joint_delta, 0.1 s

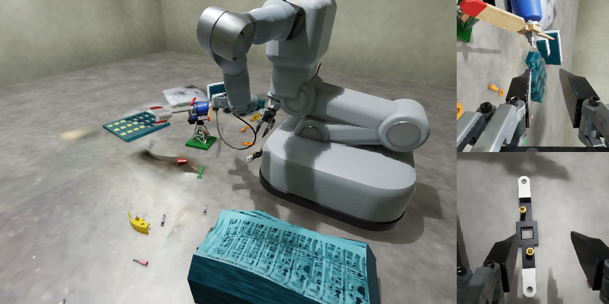R joints -22 32 -88 118 35 -19 19, 151 -64 123, 19 51 -84, 95 -30 3, 49. L joints 45 -2 58 -130 -131 -22 26, 289 124 350, 66 -66 -36, 19 -31 93, 26. Camera -277 1069 770, 41 -73 -54, -87 -49 1

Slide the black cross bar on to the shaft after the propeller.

R483532499457507508498501 L500500500500500500500501
